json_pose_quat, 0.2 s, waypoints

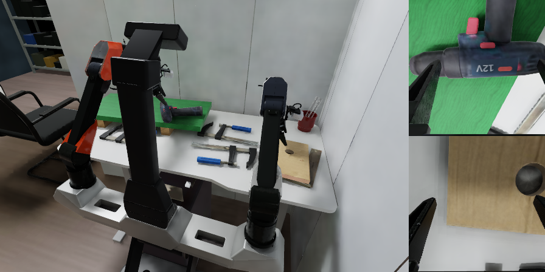R 464 -368 63, 5 -47 -88, -100 -7 -2, 94. L 447 209 169, 27 -40 -88, -85 -52 -3, 95. Camera -427 -311 610, 79 28 -55, 34 -94 -1
{"right": {"position": [0.464, -0.368, 0.063], "rotation": [0.160, 0.706, -0.664, 0.186], "gripper": 0.094}, "left": {"position": [0.447, 0.209, 0.169], "rotation": [0.110, 0.843, -0.477, 0.222], "gripper": 0.095}}

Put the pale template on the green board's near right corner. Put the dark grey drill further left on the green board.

{"right": {"position": [0.466, -0.370, 0.056], "rotation": [0.168, 0.704, -0.666, 0.181]}, "left": {"position": [0.450, 0.208, 0.162], "rotation": [0.116, 0.846, -0.476, 0.211]}}
